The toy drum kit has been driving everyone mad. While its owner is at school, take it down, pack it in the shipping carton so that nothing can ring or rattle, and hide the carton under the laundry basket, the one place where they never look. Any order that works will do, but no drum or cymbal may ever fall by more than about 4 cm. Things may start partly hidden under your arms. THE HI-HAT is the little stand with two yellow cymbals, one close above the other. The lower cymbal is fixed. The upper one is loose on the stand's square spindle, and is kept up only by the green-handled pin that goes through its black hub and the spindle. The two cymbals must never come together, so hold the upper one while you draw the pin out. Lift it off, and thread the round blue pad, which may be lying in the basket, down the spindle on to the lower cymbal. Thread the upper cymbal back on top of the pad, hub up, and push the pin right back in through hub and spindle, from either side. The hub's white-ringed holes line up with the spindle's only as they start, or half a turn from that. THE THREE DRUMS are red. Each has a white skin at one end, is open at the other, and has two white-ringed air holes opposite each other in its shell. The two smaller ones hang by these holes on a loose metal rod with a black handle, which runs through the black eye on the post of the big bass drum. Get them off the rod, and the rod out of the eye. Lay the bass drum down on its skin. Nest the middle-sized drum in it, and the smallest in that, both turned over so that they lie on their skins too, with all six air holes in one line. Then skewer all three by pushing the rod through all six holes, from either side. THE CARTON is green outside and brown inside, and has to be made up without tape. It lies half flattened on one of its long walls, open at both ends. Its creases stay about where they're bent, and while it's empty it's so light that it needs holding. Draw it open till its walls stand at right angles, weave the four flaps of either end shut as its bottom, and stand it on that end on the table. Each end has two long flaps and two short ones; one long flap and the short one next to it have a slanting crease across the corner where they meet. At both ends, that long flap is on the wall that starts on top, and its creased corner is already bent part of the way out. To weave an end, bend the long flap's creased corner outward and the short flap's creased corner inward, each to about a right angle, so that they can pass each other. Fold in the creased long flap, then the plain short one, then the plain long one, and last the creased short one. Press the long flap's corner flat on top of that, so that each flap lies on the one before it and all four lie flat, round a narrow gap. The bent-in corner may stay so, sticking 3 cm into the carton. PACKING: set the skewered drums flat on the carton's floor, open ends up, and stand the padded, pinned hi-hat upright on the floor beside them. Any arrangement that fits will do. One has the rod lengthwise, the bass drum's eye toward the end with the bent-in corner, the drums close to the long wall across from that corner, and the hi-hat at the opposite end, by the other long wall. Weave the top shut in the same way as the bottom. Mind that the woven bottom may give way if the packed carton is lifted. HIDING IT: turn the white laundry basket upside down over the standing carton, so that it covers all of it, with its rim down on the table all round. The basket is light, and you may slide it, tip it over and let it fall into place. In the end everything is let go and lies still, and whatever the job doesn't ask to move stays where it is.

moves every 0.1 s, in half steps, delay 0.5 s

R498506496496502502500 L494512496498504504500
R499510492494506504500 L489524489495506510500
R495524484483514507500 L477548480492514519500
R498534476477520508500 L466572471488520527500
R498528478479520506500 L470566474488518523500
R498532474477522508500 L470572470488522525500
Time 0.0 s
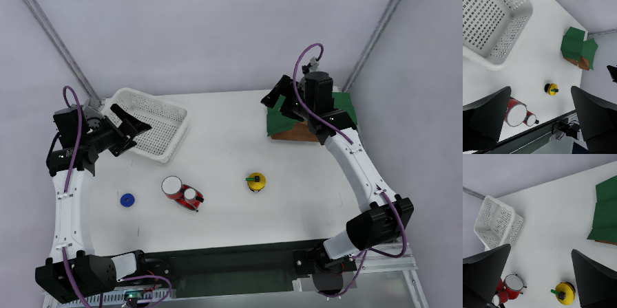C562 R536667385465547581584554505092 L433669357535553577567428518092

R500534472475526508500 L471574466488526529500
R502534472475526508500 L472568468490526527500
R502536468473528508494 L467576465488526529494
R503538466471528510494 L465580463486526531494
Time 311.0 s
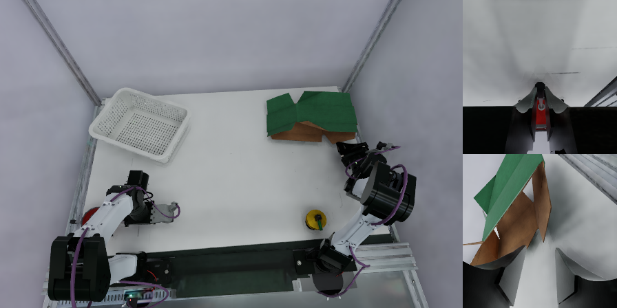C562 R613728380510526596561574473045 L414740307492600497506498400014

L504500500
L504500500
L504500500
L504500500
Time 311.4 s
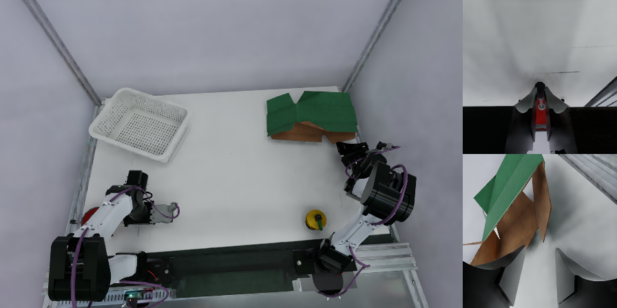C562 R613728380510526596561574473045 L414740307492600497506497400014

L504500500
hold
hold
L500502500
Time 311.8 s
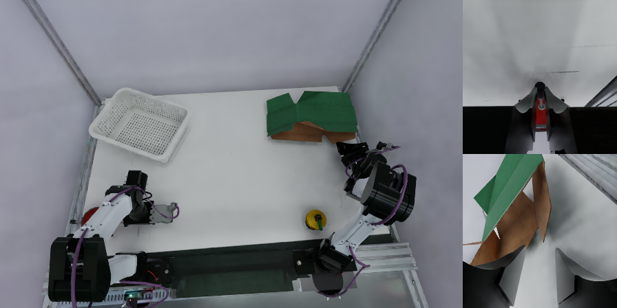C562 R613728380510526596561574473045 L414740307493600497505497400013

L498502500
L494502500
L490502499
L484502499
L482502499
L480504498
L480504498
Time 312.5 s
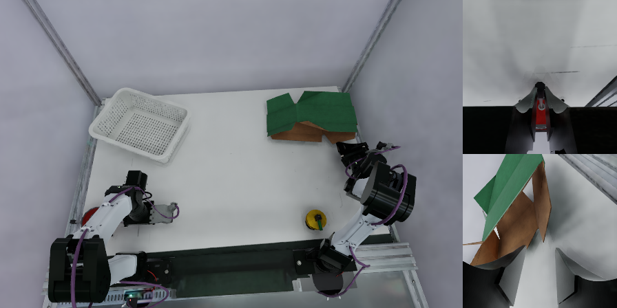C562 R613728380510526596561574473045 L414739307493600497505498400013

L480504498
L480504498
L478504498
L478504498
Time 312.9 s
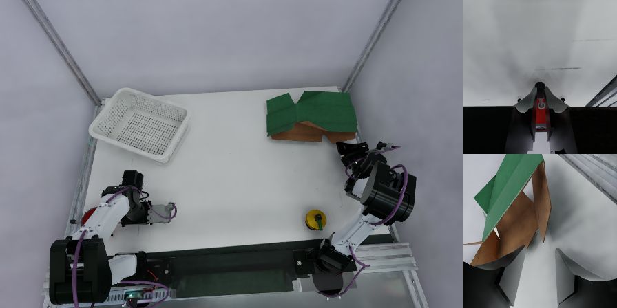C562 R613728380510526596561574473045 L412739307494600497505498400014

L476504498
L474504498
L472504500
L472504500
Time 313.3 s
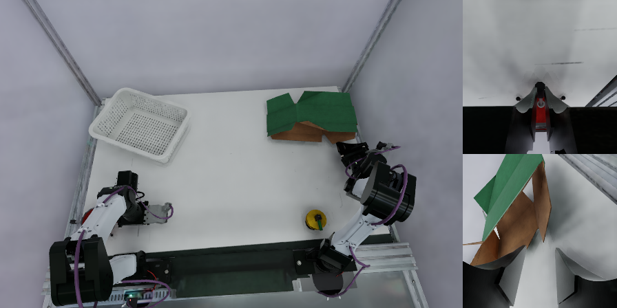C562 R613728380510526596561574473045 L410739307494600497505498400014

L476504500
L478504500
L478504500
L478504500
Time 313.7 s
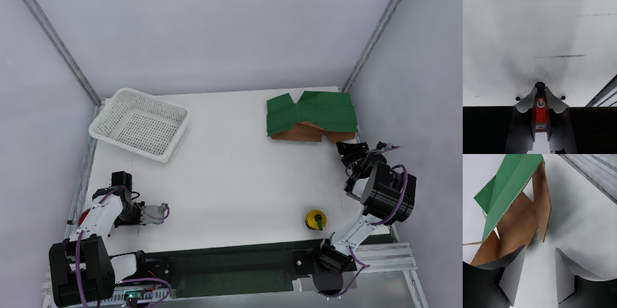C562 R613728380510526596561574473045 L407739306495600497506498400014

L480504500
L482504503
L486504503
L488504503
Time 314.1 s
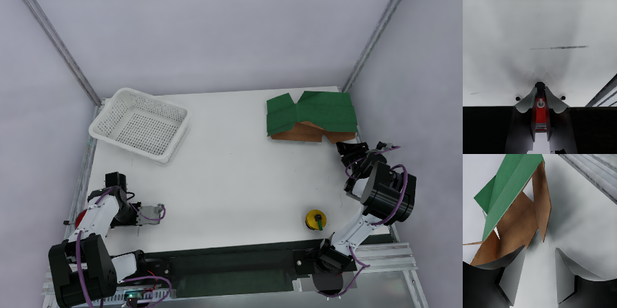C562 R613728380510526596561574473045 L404739306495600498505498400014

L490504503
L492504503
L492504503
L492504503
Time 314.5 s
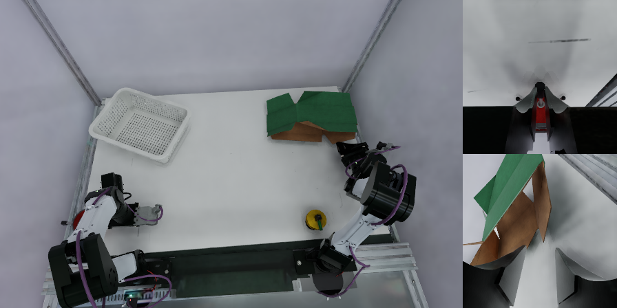C562 R613728380510526596561574473045 L402739305495600498505498400014

L492504503
L492504503
L492504503
L494502504
L494502504
L494502504
L494502504
